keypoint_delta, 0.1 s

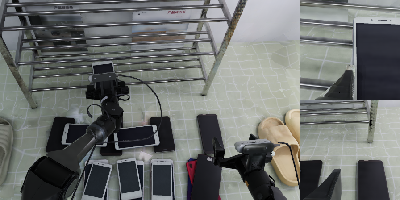R 279 710 325, -11 38 92, 99 0 12, 100. L -110 822 591, -19 42 89, 98 1 20, 79. Camera 903, 5 84 54, 100 -6 0

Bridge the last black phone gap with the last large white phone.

R500500500495500500504500501 L501487496482499497517499504
